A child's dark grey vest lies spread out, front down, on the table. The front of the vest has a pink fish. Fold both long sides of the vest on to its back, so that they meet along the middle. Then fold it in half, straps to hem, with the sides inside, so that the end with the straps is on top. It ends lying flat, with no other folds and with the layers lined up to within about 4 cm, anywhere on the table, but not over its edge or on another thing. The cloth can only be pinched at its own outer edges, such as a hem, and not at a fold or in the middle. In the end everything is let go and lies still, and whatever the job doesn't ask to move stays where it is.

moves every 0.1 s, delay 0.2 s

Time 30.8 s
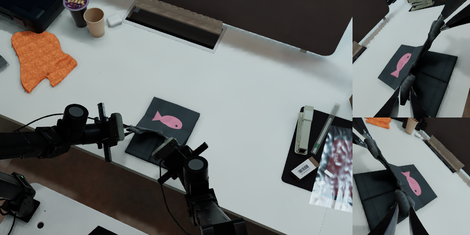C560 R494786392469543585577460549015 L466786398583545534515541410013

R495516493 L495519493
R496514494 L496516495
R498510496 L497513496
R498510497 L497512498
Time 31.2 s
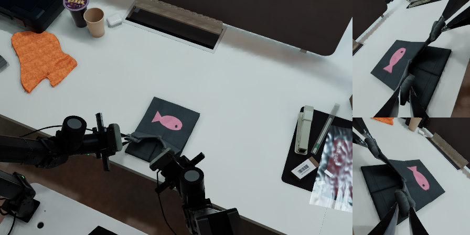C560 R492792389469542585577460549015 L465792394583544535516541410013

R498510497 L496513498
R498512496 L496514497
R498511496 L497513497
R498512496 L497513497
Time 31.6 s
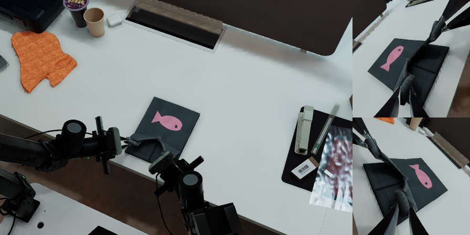C560 R492794387469542585577459549014 L464795393583543535516541410013

R498510497 L496512498
R499507498499500501518 L496509499498499502521
R500505499499500501518 L497507500498499502521
R500505499498499501514 L498507499498499502515
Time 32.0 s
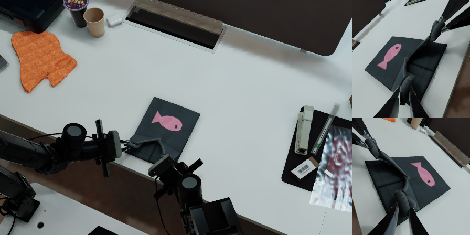C560 R491797387469542585578459548016 L464797392583543535516541410015

R499506498 L498507499
R498506498 L497507500
R499505498 L497507500
R499503499 L498506500
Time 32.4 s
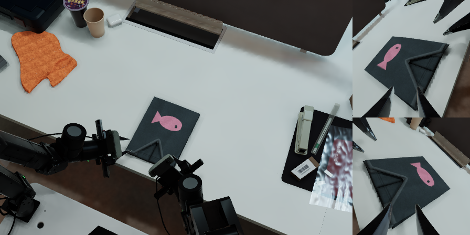C560 R491797387468541585578460548031 L464797392583543535516541410032

R500502499 L498505500
L499503500
L499502500
hold
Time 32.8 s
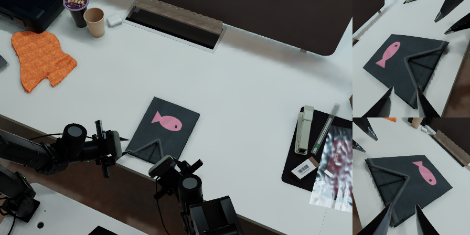C560 R491798386468543585578461549031 L464798392582545535516540410032

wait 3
R504487490497501501500 L490487496497500501500
R509474479494501502500 L480473492494501502500
R512469474492501503500 L475468490492502504500
R512475472489501503500 L473473488490503506500
R511475473488501503500 L474473488489503507500
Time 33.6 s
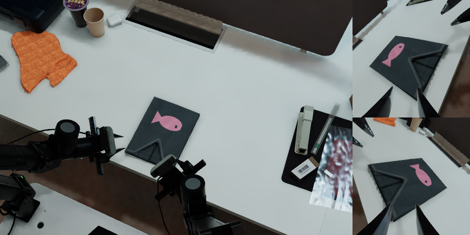C560 R493789382467543584579464549031 L459790391582546535517538409032

R511472475489501503500 L475471488490503506500
R509470479489500503500 L480467490490503505500
R507468483489500503500 L484465491490503505500
R503481490492500502500 L492479492494503503500
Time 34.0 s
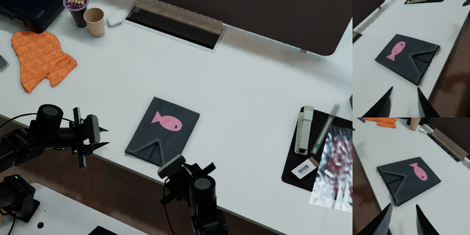C560 R498776373467550580581473552031 L450777389579554529515528405032

R501497494495500500500 L497495493497503501500
R500504497 L499501496
L500499498
R500498501 L501499498
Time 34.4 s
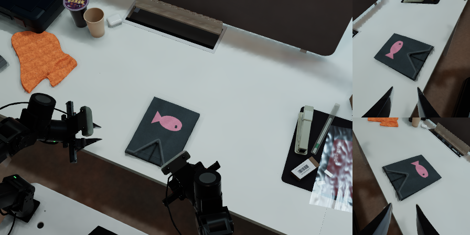C560 R499770369466556575582479553031 L446770387578559524513522403032

R500498502 L501499498
R501499501 L501499498
hold
hold
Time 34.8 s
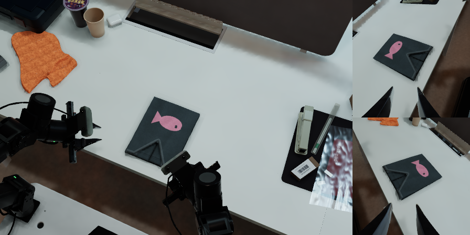C560 R499770369466557575582479554031 L446770387578558523512522403032

hold
hold
hold
hold
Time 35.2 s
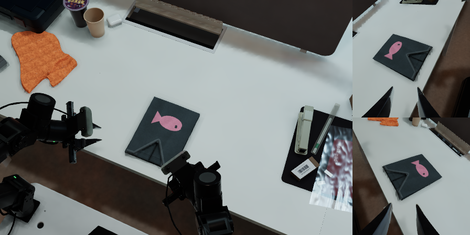C560 R499770369466557575582479554031 L446770387578558522512522403032

hold
hold
hold
hold
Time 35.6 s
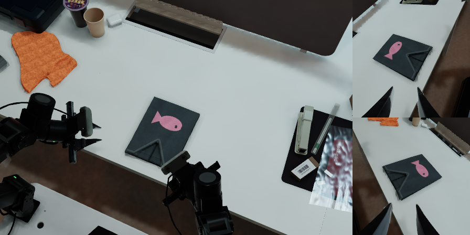C560 R499770369466556575582479554031 L446769387578558523512522403032

hold
hold
hold
hold
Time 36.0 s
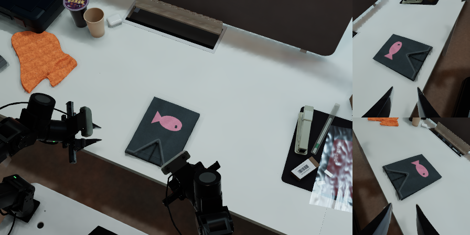C560 R499770369466556575582479553031 L446769387578558523512522403032

done
